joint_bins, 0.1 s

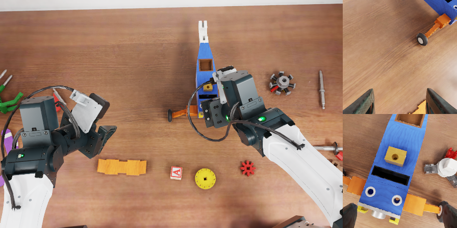R joints 24 82 52 -23 4 6, 345 -110 139, 57 17 -80, 28 -96 -1, 81. L joints 4 61 45 -37 31 29, 279 179 183, 53 -48 -70, -61 -79 8, 50. Camera 24 20 904, 36 0 -93, -3 -100 -1

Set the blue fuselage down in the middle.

133 136 133 129 137 139 221 128 128 128 128 128 128 136
